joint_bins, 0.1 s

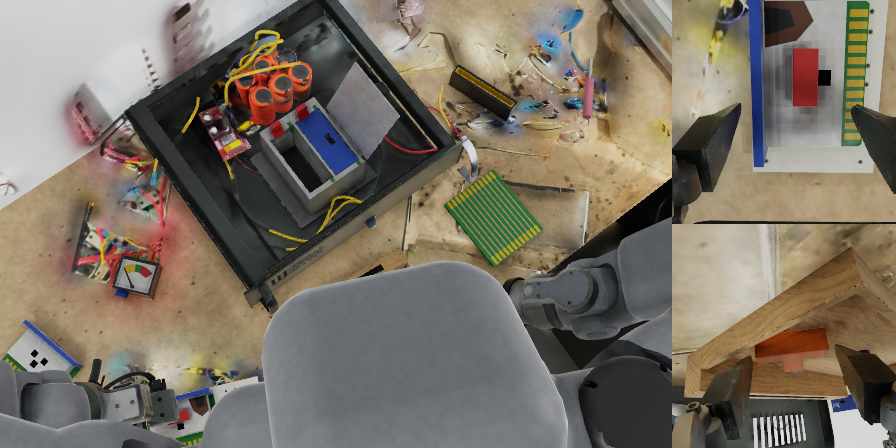R joints -153 -27 48 118 -136 -16 -12, 224 -115 25, 24 70 -67, -95 32 -1, 59. L joints 109 37 -5 -136 -34 7 -6, 123 275 58, 1 -26 -96, -100 -4 0, 72. Camera 4 45 1293, 28 -5 -96, -19 -98 0

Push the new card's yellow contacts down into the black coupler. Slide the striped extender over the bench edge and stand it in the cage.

143 135 120 133 137 136 132 174 120 137 133 127 130 122 133 213
